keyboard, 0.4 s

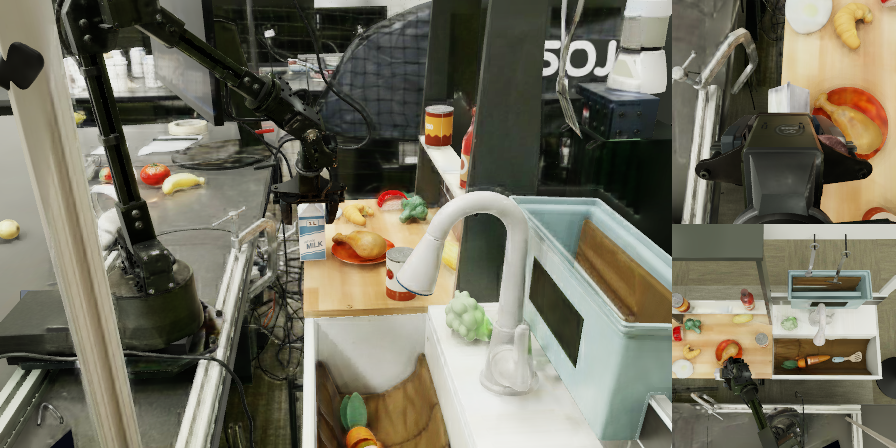R -46 326 789, -7 90 42, 99 3 10, 48. Camera 549, -1 40 92, 100 2 0

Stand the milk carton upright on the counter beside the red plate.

> a7 r51 s9 z2
